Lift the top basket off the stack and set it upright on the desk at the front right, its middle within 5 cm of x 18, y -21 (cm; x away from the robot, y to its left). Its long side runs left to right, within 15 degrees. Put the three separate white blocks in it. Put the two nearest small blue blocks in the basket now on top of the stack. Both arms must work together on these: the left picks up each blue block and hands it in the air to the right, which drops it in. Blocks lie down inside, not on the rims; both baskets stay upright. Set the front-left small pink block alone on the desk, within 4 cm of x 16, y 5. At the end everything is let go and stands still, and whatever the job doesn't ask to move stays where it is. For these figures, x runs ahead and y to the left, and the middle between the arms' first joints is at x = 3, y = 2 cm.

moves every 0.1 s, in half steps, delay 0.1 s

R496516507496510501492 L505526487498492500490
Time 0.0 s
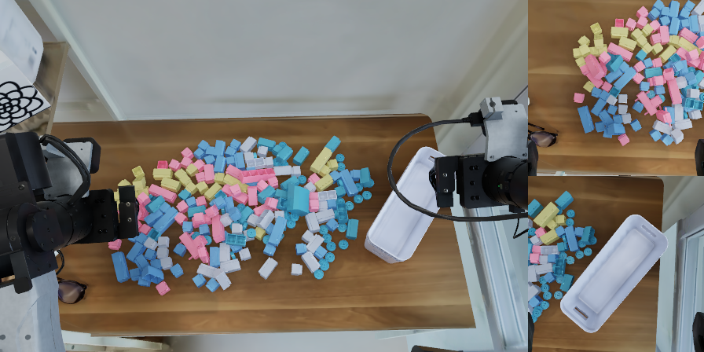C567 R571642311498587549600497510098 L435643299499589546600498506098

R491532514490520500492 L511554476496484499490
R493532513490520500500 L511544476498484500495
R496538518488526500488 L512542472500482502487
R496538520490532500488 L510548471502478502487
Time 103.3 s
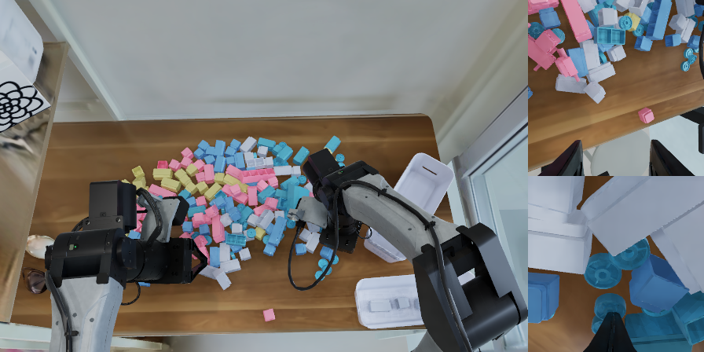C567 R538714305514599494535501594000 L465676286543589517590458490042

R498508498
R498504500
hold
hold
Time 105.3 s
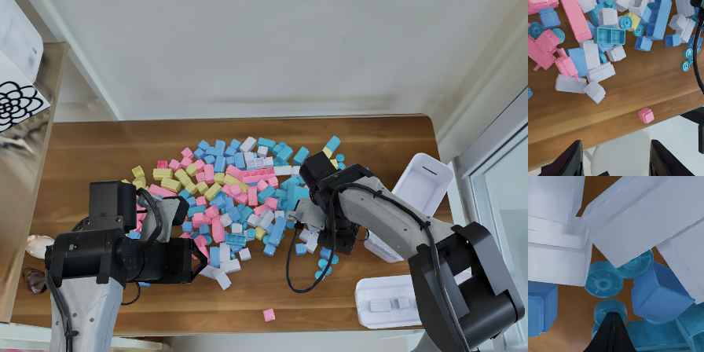C567 R537715305516599495535499594000 L465676286543589517590458490042

R483504484
R483504484
R488504487
R490502488495500503500
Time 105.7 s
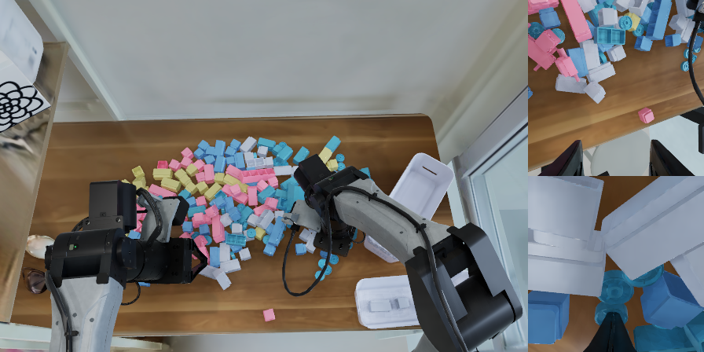C567 R535715305517599496535498594000 L465676286543589517590458490042

R492502488495500505500
R492504490495500505500
R500500500500500500500
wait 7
R500488500
R500474500
R498454500502500500514
R495436503504500503506
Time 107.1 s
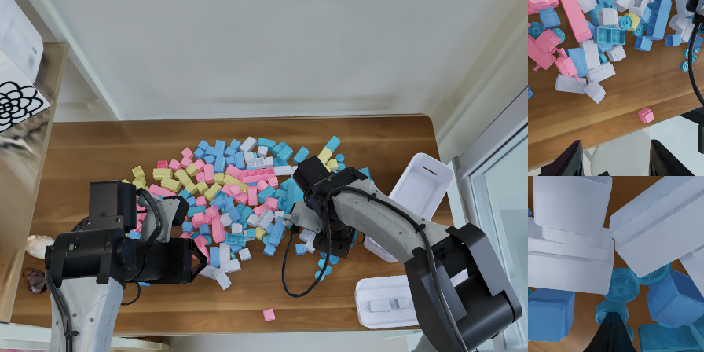C567 R536715303518598493535500594002 L465676286543589517590458490042

R489408512509500506508
R491386512512500509500
R492370507516500510522
R494364499516500510517
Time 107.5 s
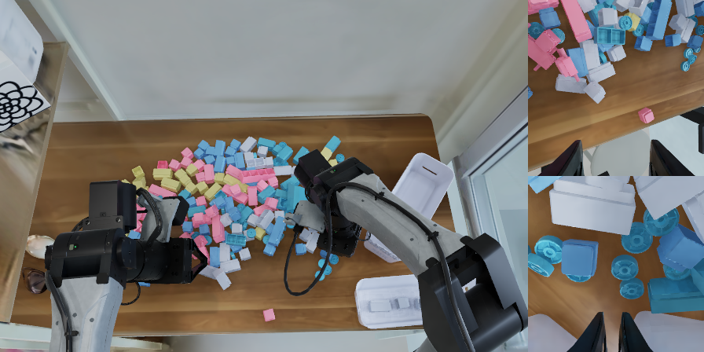C567 R537705300520597490535503594016 L465676286543589517590458490042

R497364493514500509524
R498366491514500509517
R496406499512502509508
R492442507514502509500
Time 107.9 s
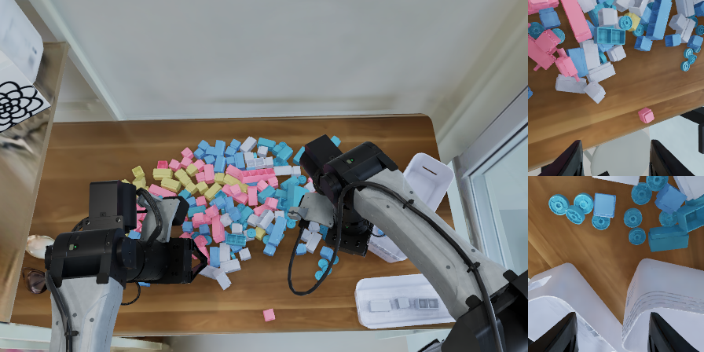C567 R538686297519598491535501594045 L465676286543589517590458490042

R495470505509502506500
R497474504507500506500
R497474504507500506500
R497474504507500506500
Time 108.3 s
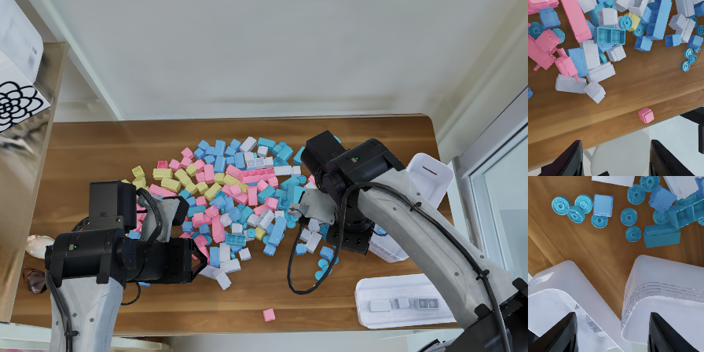C567 R537684298519598493535500594045 L465676286543589517590458490042

R497476504507500506500
R498482502505500503500
R498490502
hold
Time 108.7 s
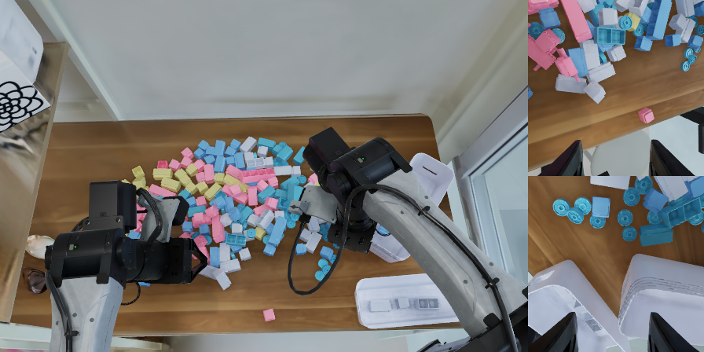C567 R537681298517599496535498594045 L465676286543589517590458490042

hold
hold
hold
hold
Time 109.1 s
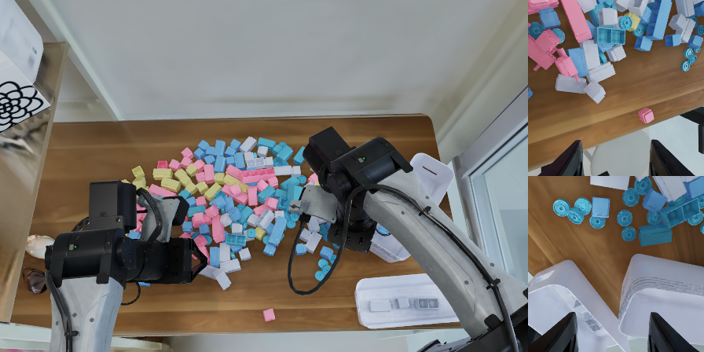C567 R537681298516599496535498594045 L465676286543589517590458490042

hold
hold
hold
hold
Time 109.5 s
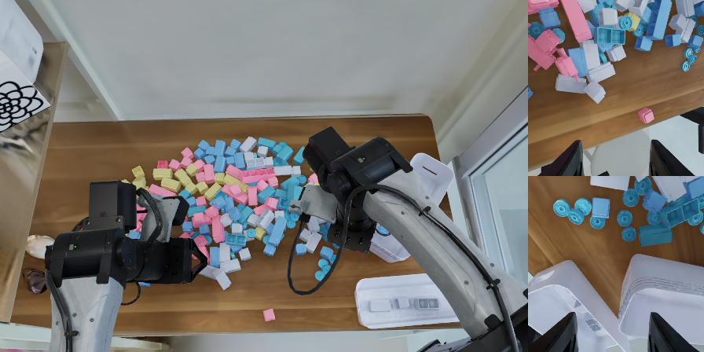C567 R537680298516599496535498594045 L465676286543589517590458490042

hold
hold
hold
hold
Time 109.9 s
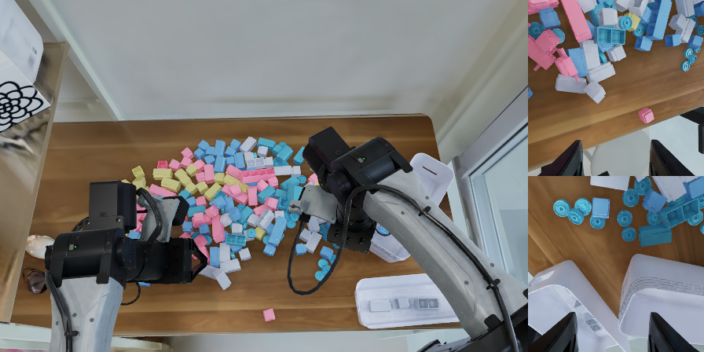C567 R537680298516599496535498594045 L465676286543589517590458490042

done
